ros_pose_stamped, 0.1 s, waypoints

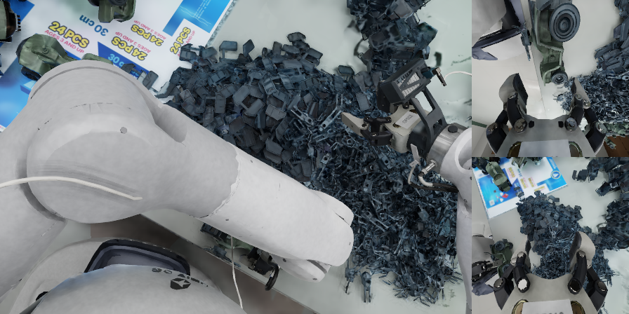R 491 -205 267, 45 65 -62, 82 -57 0, 78. L 236 -146 117, 1 -1 -100, 98 -19 1, 89. Camera 143 55 882, 29 -13 -95, 29 -93 22
right_pose: {position: {x: 0.4909, y: -0.2050, z: 0.2665}, orientation: {x: -0.798, y: -0.416, z: -0.386, w: 0.204}}
right_gripper: {position: 0.0776}
left_pose: {position: {x: 0.2365, y: -0.1458, z: 0.1174}, orientation: {x: 0.771, y: 0.637, z: -0.001, w: 0.007}}
left_gripper: {position: 0.0885}

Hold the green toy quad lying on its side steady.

right_pose: {position: {x: 0.4907, y: -0.2051, z: 0.2665}, orientation: {x: -0.799, y: -0.416, z: -0.384, w: 0.202}}
right_gripper: {position: 0.0789}
left_pose: {position: {x: 0.2398, y: -0.1433, z: 0.0497}, orientation: {x: 0.766, y: 0.643, z: 0.005, w: 0.007}}
left_gripper: {position: 0.0701}
